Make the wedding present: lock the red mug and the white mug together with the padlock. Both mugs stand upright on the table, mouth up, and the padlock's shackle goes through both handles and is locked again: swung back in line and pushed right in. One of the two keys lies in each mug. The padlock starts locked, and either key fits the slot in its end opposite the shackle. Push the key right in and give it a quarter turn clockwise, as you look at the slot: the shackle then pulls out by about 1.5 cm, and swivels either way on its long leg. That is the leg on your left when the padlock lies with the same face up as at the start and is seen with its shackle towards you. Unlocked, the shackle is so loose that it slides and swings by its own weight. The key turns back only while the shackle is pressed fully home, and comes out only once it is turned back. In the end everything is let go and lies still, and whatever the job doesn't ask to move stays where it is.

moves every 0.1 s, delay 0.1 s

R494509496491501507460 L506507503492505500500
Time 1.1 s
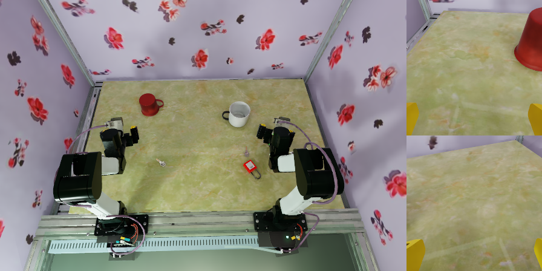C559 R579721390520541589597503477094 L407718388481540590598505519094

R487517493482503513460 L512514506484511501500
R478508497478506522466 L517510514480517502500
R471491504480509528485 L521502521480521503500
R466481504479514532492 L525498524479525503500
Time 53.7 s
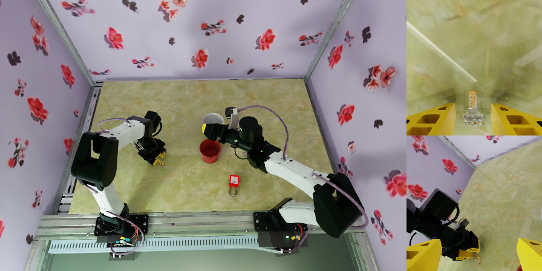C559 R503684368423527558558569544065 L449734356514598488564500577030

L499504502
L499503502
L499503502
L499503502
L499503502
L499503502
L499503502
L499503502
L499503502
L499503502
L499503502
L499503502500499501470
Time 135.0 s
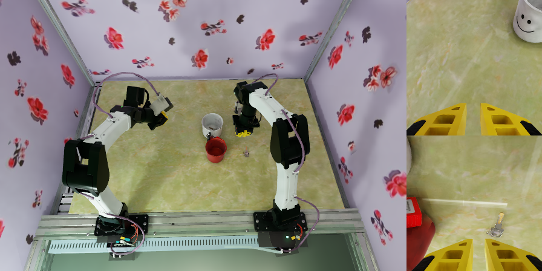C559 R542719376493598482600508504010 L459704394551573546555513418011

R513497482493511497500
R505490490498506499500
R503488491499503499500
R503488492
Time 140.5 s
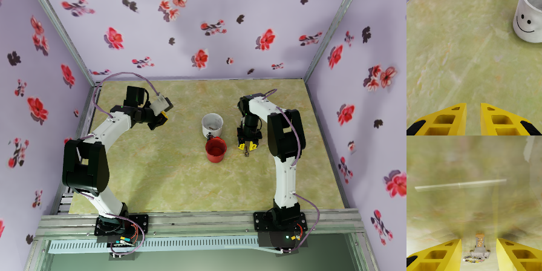C559 R547734370498594465600501496028 L459704394551573546555513418011

R501504501500499500488
R499503501500500501488
R499503501500500501489
R498503501500500501492
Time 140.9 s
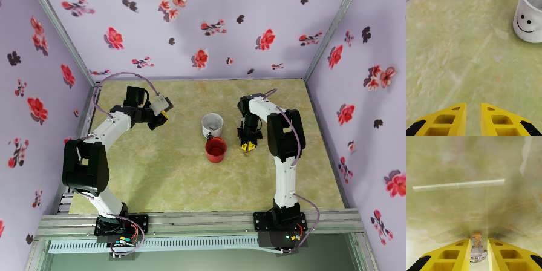C559 R548734370499594465600500497012 L459704394551573546555513418011

R498503501500500500494
R498503501500500500495
R499503501500500501495
R499503501500501501495
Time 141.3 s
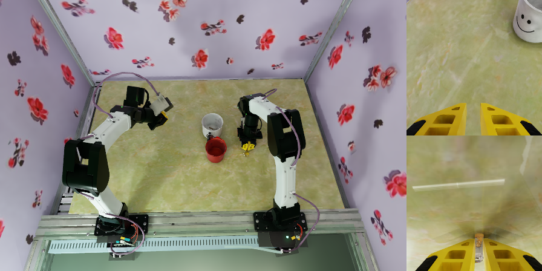C559 R548734370499594465600500497006 L459704394551573546555513418011

R499503501500500500504
R499503501
R499503501
R499503501
R499503501
R499503501
R499503501
R499503501
R499503501
R499503501
R499503501
R499503501
R499503501
R498486499502500501500
R497469498504500501500
R490451499510497501500
R482433501516494501500
R469419502524489501500
R461413502529487501500
R450420501533485502500
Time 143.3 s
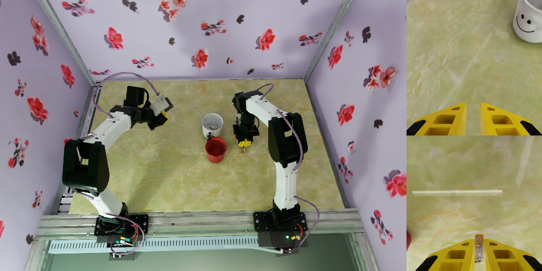C559 R541724371500598478600502507006 L459704394551573546555513418011

R443428501536485504500
R439444500537486508500
R439455498537487512500
R453470495529490511500
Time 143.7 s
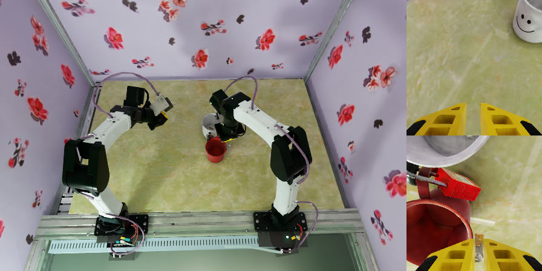C559 R521710367498600507595500530006 L459704394551573546555513418011

R464477496524493511500
R478478502518498510500
R488476504515501508500
R493471508513503508500
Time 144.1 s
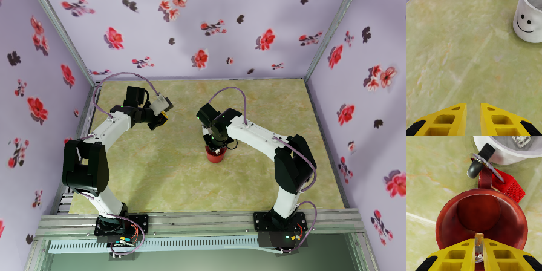C559 R511712362493598519591498541006 L459704394551573546555513418011

R495470507511503507500
R496469505510502507500
R497470504509502507500
R497470504509502507500
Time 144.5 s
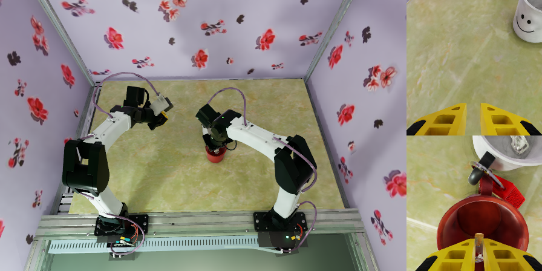C559 R511712363492597522591498540006 L459704394551573546555513418011

R498470503508502507500
R498473503507502506500
R499480502505501505500
R498489502503501503500
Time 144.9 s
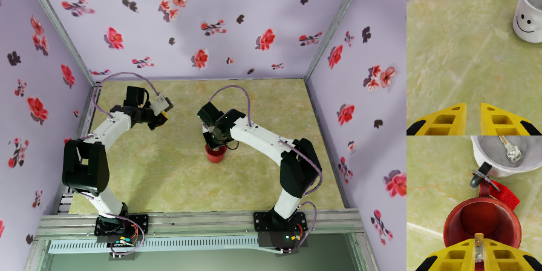C559 R510707364488595528592500539006 L459704394551573546555513418011

R498496502
R499499501
hold
hold
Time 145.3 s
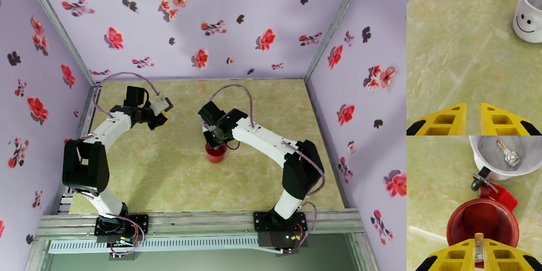C559 R510705364487595529592501538006 L459704394551573546555513418011

R500503504
R501507508501500501500
R500513508
R500520506501499500500
R502525504
R503527503
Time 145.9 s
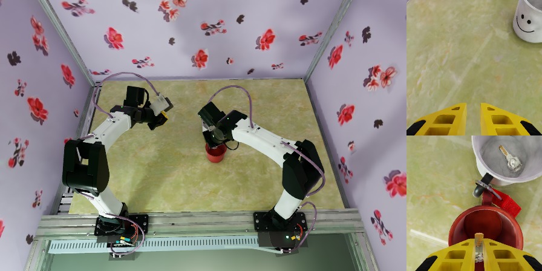C559 R509707365485594531592502538006 L459704394551573546555513418011

R502528504
R503529503
R503525503
R503524503
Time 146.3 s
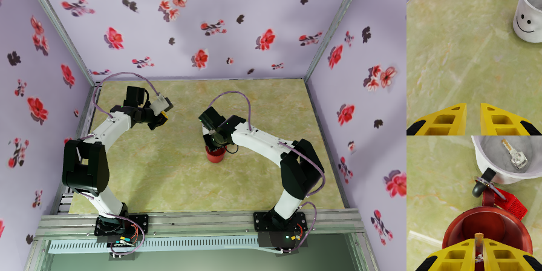C559 R509712365484593532592502538006 L459704394551573546555513418011

R503524503
R504525502498500497500
R506526500497499497500
R505525500497499496500
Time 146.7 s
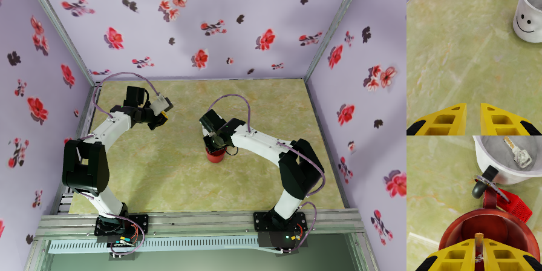C559 R509715365483593533592503538006 L459704394551573546555513418011

R506526500496499496500
R506526500496499496500
R506526499496499496500
R507524499496499496500
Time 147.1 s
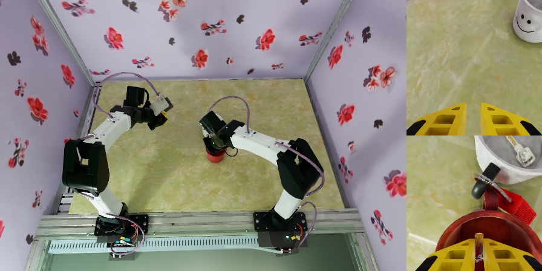C559 R509717365483593533592503538006 L459704394551573546555513418011

R506521499496499496500
R506519500496499496500
R506519500496500496500
R506519499496499496500
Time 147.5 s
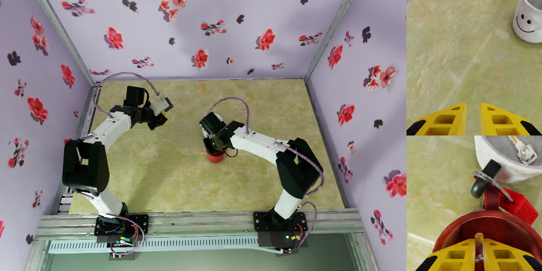C559 R509718365484593533592503538006 L459704394551573546555513418011

R506518499496499496500
R506515499496499496500
R504509499498499498500
R502504499
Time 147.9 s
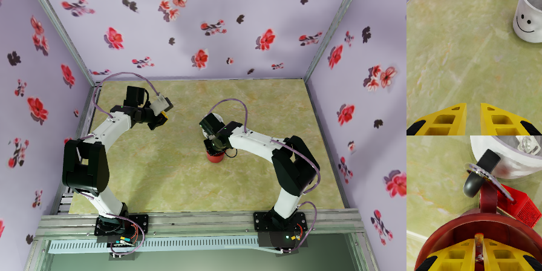C559 R510722365486594531592501538006 L459704394551573546555513418011

hold
hold
hold
hold
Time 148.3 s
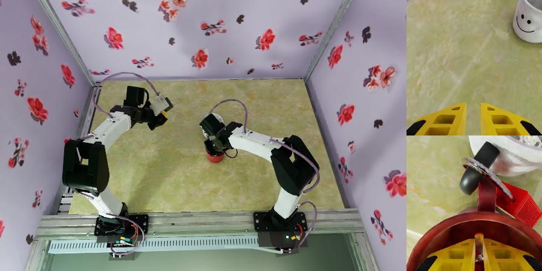C559 R511723365487594530592500539006 L459704394551573546555513418011

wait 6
R500499499500501500514
R500499500500501500507
hold
R501502498
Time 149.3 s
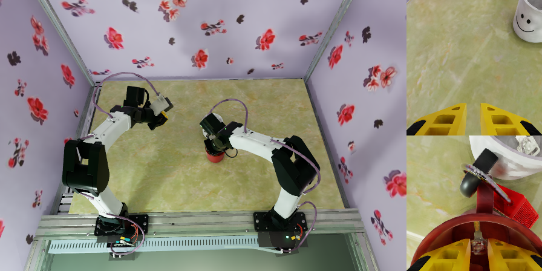C559 R510723366486594531592501539014 L459704394551573546555513418011

R501502498
R501502498
R501502498
R501502498
R501502498
R501502498
R501502498
R501501498
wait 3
R501494499499500499500
R502488498498500499500
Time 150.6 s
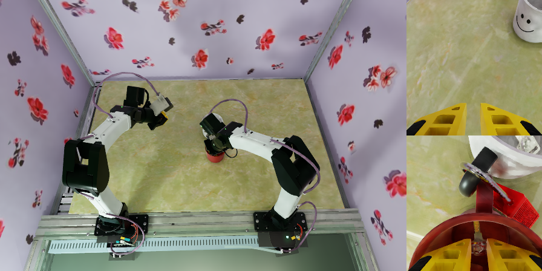C559 R511723365486594531592501538013 L459704394551573546555513418011

R502478499
R500470501
R502461509504501503500
R506455515508503505500
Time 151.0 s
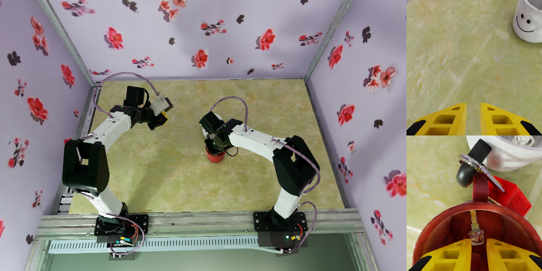C559 R512720364490596527592499538013 L459704394551573546555513418011

R516455524513506507500
R522453532518508509500
R524456535520508510500
R526464535521508509500
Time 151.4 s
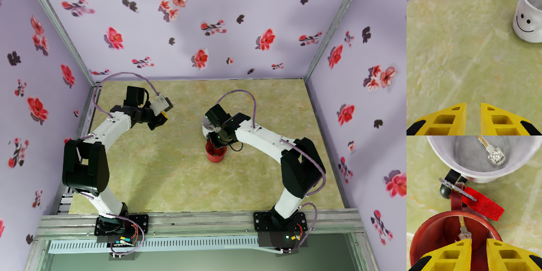C559 R517712369488594533595501531013 L459704394551573546555513418011

R526472533520507507500
R523475531519506505500
R518473530519505505500
R511473525518502505500
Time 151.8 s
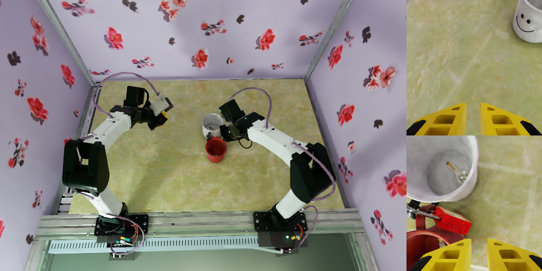C559 R526710376488590542597502522013 L459704394551573546555513418011

R510473522517502504500
R509474520516502504500
R510474519515502504500
R510475518515502503500
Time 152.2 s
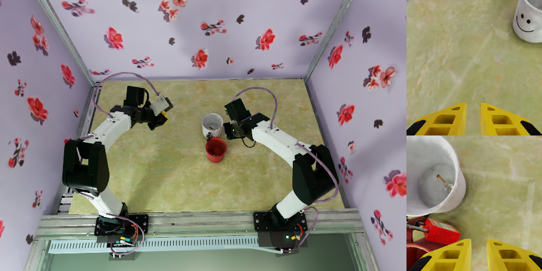C559 R529709379488587547598503519013 L459704394551573546555513418011

R509475517515502503500
R508475517514502503500
R505475515514501503500
R505475515513501503500
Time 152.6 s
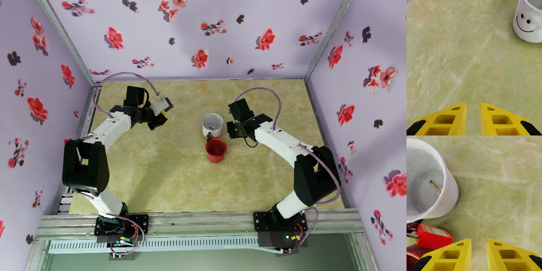C559 R532709380489586550598503517013 L459704394551573546555513418011

R506475514513501502500
R505475514513501502500
R504476513512500502500
R502476512512500502500
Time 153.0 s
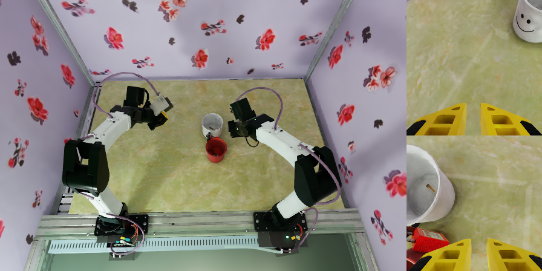C559 R533709381489585551599503516013 L459704394551573546555513418011

R502476511512500502500
R501476511512500502500
R501476511512500502500
R501478511511500502500
R500485509507500502500
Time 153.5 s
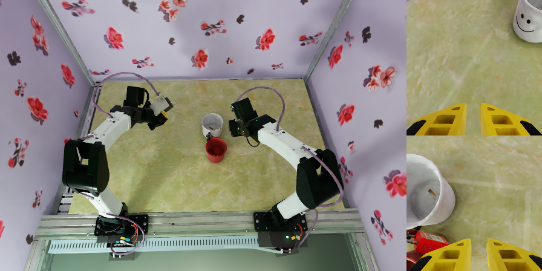C559 R533706382488582556599503516013 L459704394551573546555513418011

R500494505504500501500
R499500502
hold
hold
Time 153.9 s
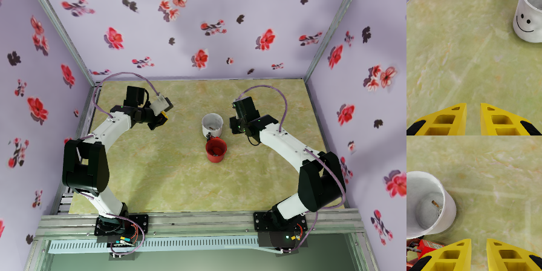C559 R534703384487579560599503516013 L459704394551573546555513418011

hold
hold
hold
hold
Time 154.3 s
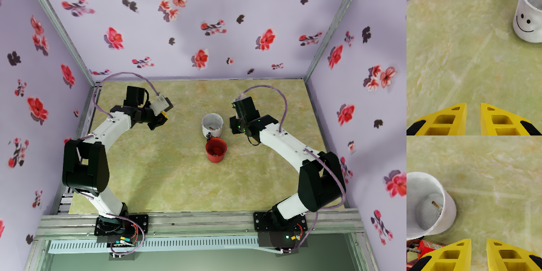C559 R534703384487579560599503516013 L459704394551573546555513418011

hold
hold
hold
hold
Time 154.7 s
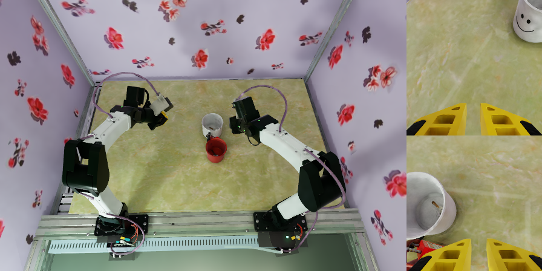C559 R534703384487579560599503516013 L459704394551573546555513418011

hold
hold
hold
hold
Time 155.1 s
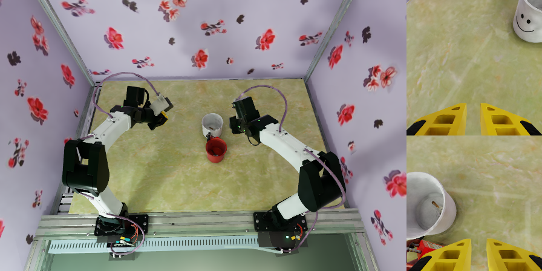C559 R534703384487579560599503516013 L459704394551573546555513418011

done
